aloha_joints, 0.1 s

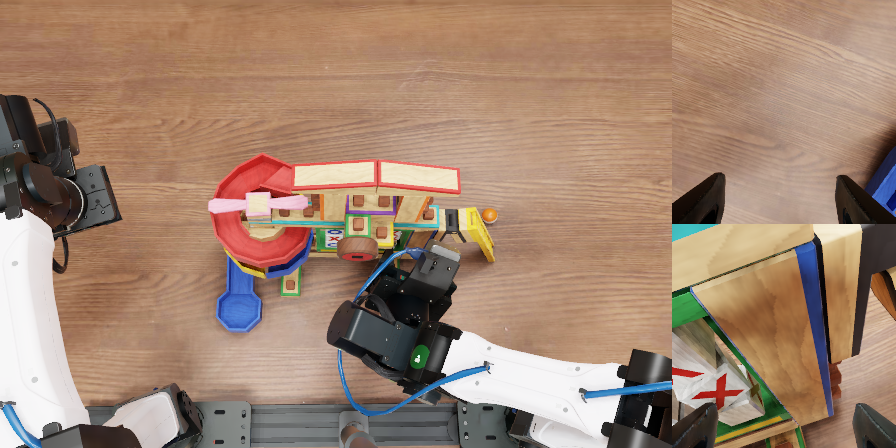R joints 67 81 32 -19 56 79, 230 -81 112, 85 -15 -51, -29 -93 -21, 65. L joints 20 78 74 -68 1 1, 273 345 221, 29 8 -95, 31 -95 1, 53. Camera 26 42 910, 31 -2 -95, -1 -100 2
[0.342, 1.359, 1.293, -1.190, 0.014, 0.025, 0.56, 1.162, 1.416, 0.551, -0.332, 0.980, 1.382, 0.70]

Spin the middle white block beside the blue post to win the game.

[0.342, 1.359, 1.293, -1.190, 0.014, 0.025, 0.57, 1.167, 1.431, 0.572, -0.345, 0.985, 1.399, 0.70]
